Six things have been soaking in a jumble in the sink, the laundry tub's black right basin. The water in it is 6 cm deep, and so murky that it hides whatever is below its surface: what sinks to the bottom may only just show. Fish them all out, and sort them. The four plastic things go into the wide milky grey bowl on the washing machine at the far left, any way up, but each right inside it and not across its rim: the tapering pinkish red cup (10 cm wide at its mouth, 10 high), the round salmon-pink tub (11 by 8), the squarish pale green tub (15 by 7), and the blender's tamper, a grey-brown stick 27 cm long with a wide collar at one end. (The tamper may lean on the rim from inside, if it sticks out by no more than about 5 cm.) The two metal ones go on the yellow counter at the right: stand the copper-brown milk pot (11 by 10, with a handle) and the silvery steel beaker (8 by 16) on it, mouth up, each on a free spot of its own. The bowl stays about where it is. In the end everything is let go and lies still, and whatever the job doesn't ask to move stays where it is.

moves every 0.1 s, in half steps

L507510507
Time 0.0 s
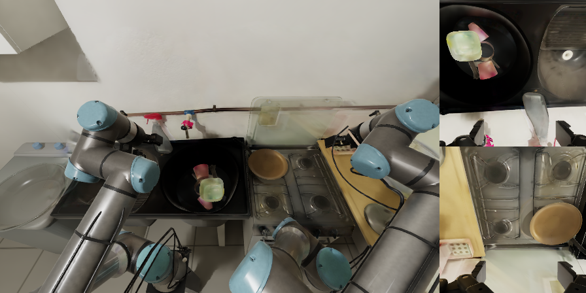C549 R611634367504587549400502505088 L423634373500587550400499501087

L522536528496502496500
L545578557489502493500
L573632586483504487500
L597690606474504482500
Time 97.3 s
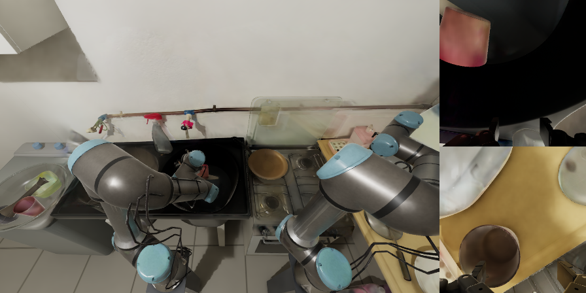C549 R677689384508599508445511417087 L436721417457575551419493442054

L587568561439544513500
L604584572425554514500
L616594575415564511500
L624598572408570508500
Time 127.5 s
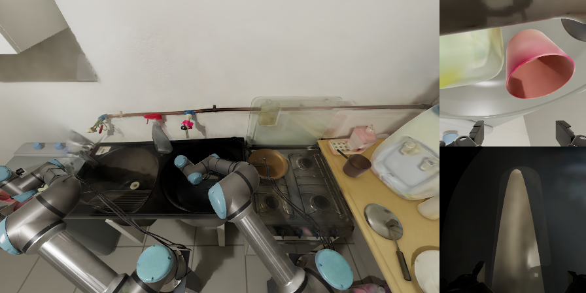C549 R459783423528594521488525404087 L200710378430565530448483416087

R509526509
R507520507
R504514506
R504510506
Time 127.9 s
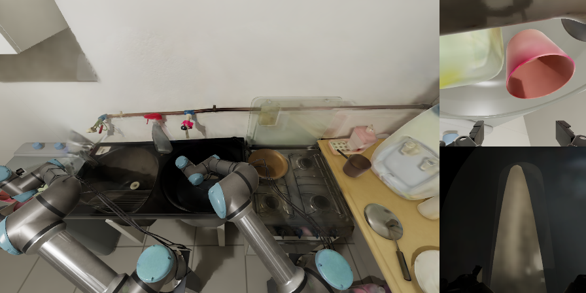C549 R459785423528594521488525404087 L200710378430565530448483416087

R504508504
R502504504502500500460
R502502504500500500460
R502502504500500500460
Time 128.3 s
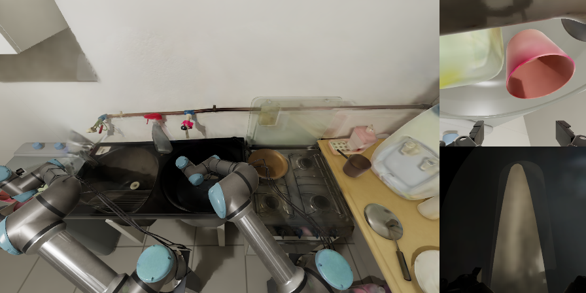C549 R460786424528594521488525404082 L200710378430565530448483416087

hold
R502502502500500500460
R502502502500500500460
R502502502500500500460
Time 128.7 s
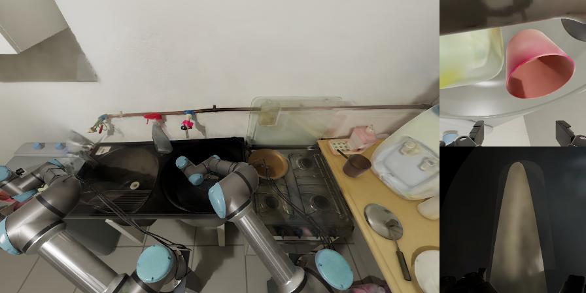C549 R460786424528594521488525404077 L200710378430565530448483416087

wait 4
R502490498
R504478496
R505466492
R505456490
R503446490
R501456492
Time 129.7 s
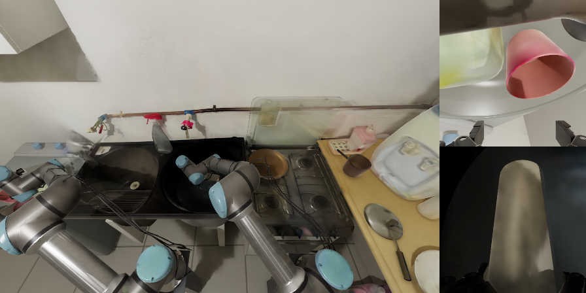C549 R461782423528594521488525404077 L200710378430565530448483416087

R501454490
R501454490
R501450488
R503448488
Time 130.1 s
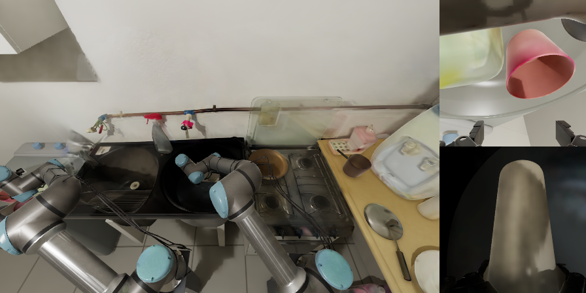C549 R461778421528594521488525404077 L200710378430565530448483416087

R503446488
R501456490
R501466492
R500478494
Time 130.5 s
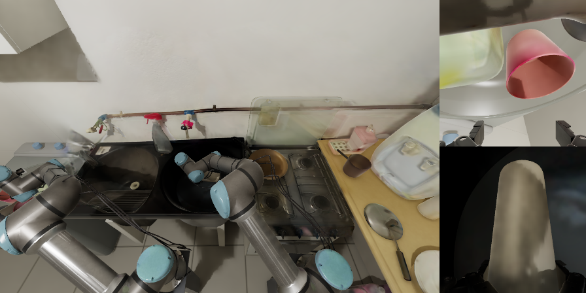C549 R461773420528594521488525404077 L200710378430565530448483416087

R498484496
R498490498
R498492500
R498492500
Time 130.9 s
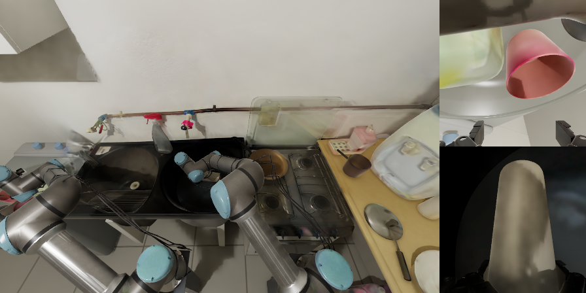C549 R461772420528594521488525404077 L200710378430565530448483416087

R498494500
hold
hold
hold
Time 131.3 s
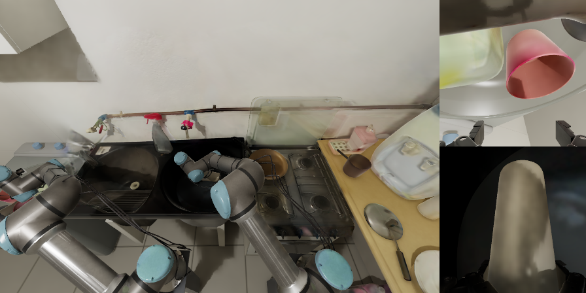C549 R461771420528594521488525404077 L200710378430565530448483416087

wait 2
R502496502502500502490
R508474503508502501490
R516442505516504505490
R529402506527506506490
R542360501537508509490
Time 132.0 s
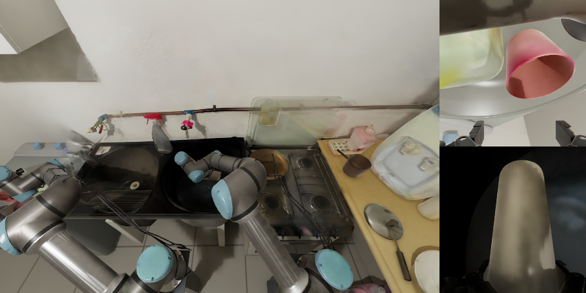C549 R463765420527593526486530406077 L200710378430565530448483416087

R560324493545510512490
R579292482553514516490
R600270466560516517490
R582318467547514514490
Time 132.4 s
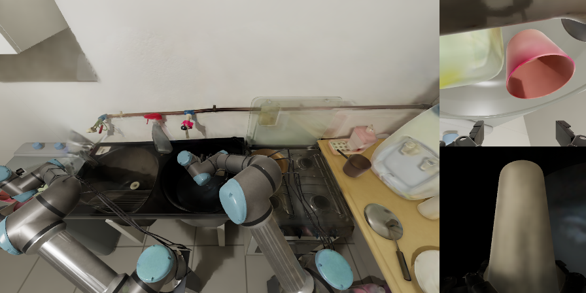C549 R471742419524587543479548415077 L200710378430565530448483416087

R598310452549516516490
R613304435554518518490
R637290414558520521490
R614332426548516518490
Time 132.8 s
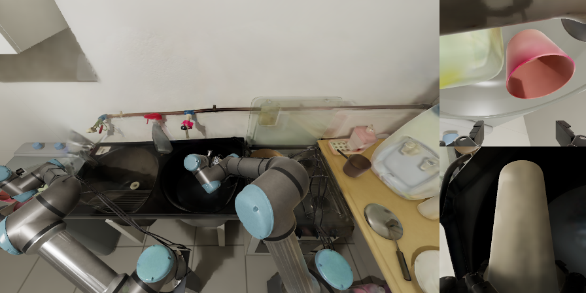C549 R484719412521577560470563429077 L200710378430565530448483416087

R627334413548518520490
R636342401548520520490
R647344388550520522490
R653352381550520522490
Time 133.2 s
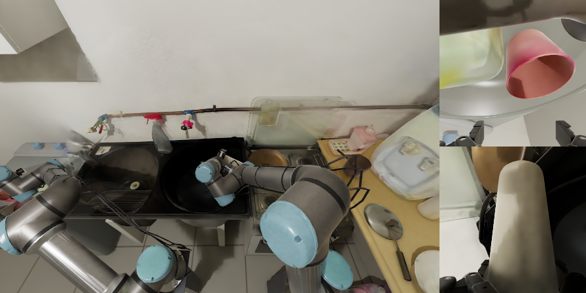C549 R497702403520568571461572443077 L200710378430565530448483416087

R645372384546520520490
R626398397538516519490
R596428422527512514490
R562454449517508509490
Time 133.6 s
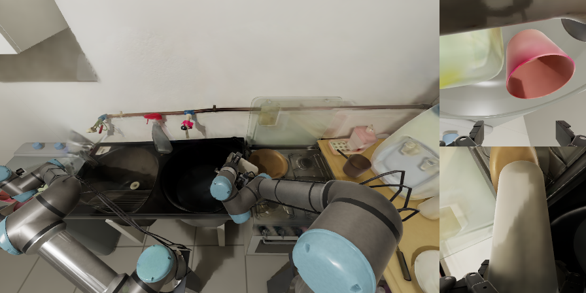C549 R515686389521555581450577461077 L200710378430565530448483416087

R536474469510504505490
R519488484504502504490
R509494493
R504498498
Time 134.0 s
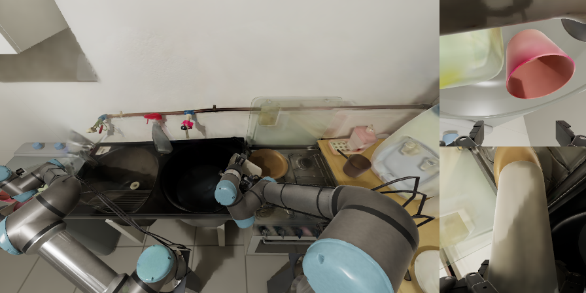C549 R518683386521553582448577464077 L200710378430565530448483416087

hold
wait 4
R506502503500502500490
R523504514502508504490
R551508532503514510490
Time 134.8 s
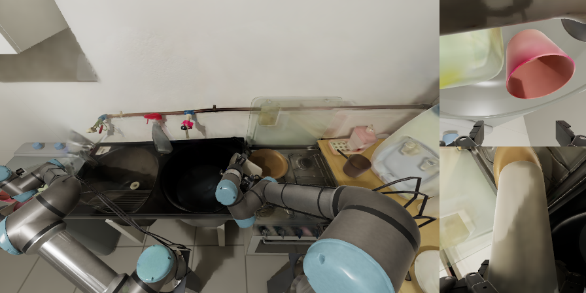C549 R519683387521553582447577464077 L200710378430565530448483416087

R587514553505524516490
R624518572506532524490
R664522589509542531490
R702524596513550537490
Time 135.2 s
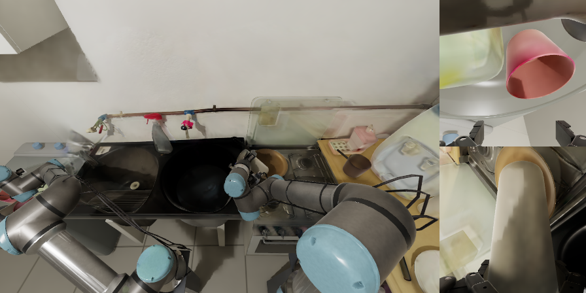C549 R532685395527553581436572474077 L200710378430565530448483416087

R741524597517556541490
R695518572515544533490
R720516564519550535490
R745514554523554536490
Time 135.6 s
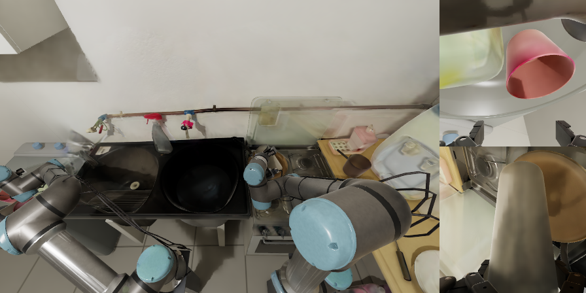C549 R558687405535552578422563493077 L200710378430565530448483416087

R700510540518544529490
R735510529525550532490
R762506513529556534490
R715504504524546526490
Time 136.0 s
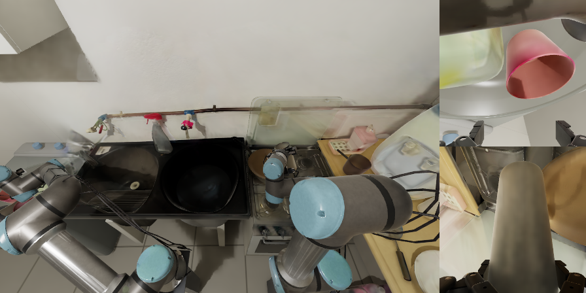C549 R582688409543550575416553513077 L200710378430565530448483416087

R746502488530552528490
R766498466534556527490
R714498466528544522490
R736492445534550521490
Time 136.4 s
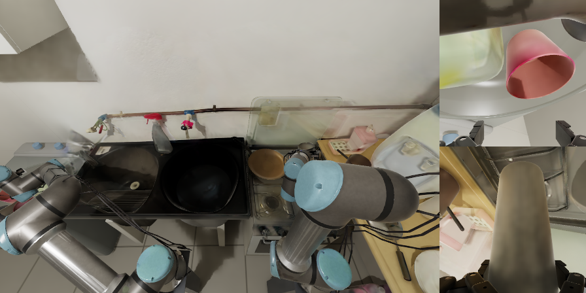C549 R615688407555546570417538540077 L200710378430565530448483416087

R744488422538554519490
R695490432529542516490
R707486411533546513490
R708484393535548513490
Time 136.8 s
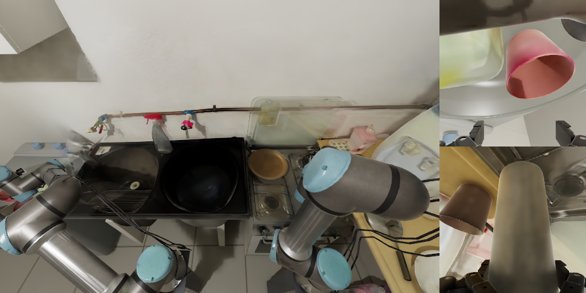C549 R641686399565541564424525560077 L200710378430565530448483416087

R714480372539550511490
R711478358541552509490
R693476354539550505490
R665476358534544503490
